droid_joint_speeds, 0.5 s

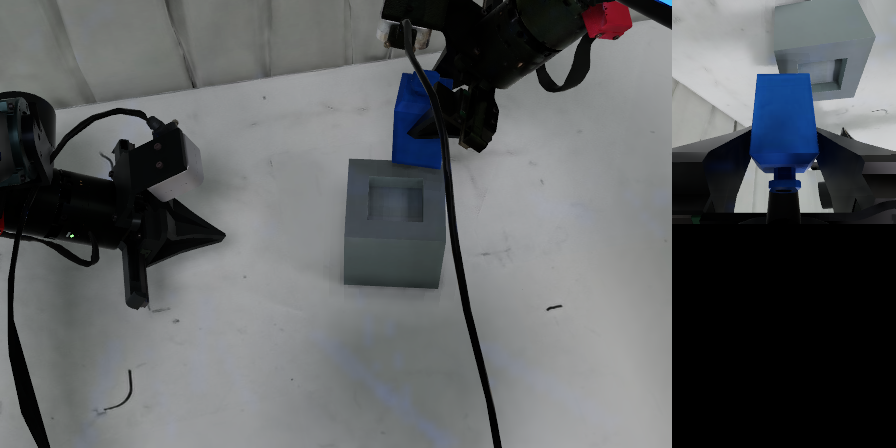R joints 6 128 105 -48 -30 -56, 489 -113 156, 21 52 -83, -92 39 1, 46. L joints -2 142 97 -43 57 86, 446 89 81, -1 -84 -54, 100 0 -1, 0. Camera -47 72 776, 57 -11 -82, -19 -98 0

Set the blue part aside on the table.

[-0.10, 0.12, 0.02, 0.27, 0.13, 0.37, 1.00, 0.00, 0.00, 0.00, 0.00, 0.00, 0.00, 1.00]
